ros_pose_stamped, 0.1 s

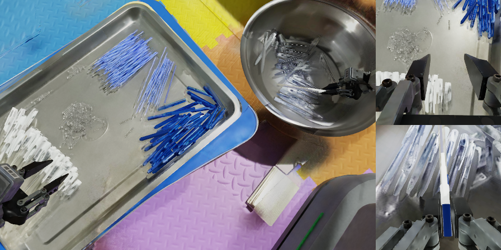R 196 -461 -261, 54 31 -78, 50 -86 0, 11. L 549 226 154, 0 -68 -73, -100 0 -1, 39. Camera 324 125 734, 15 -20 -97, -78 -63 1
right_pose: {position: {x: 0.1957, y: -0.4611, z: -0.2613}, orientation: {x: -0.912, y: -0.246, z: -0.317, w: 0.087}}
right_gripper: {position: 0.0109}
left_pose: {position: {x: 0.5492, y: 0.2265, z: 0.1541}, orientation: {x: 0.657, y: -0.660, z: 0.261, w: 0.256}}
left_gripper: {position: 0.0392}

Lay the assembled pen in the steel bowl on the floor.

right_pose: {position: {x: 0.1969, y: -0.4634, z: -0.2691}, orientation: {x: -0.911, y: -0.247, z: -0.318, w: 0.085}}
right_gripper: {position: 0.0000}
left_pose: {position: {x: 0.5492, y: 0.2263, z: 0.1542}, orientation: {x: 0.657, y: -0.660, z: 0.260, w: 0.256}}
left_gripper: {position: 0.0402}
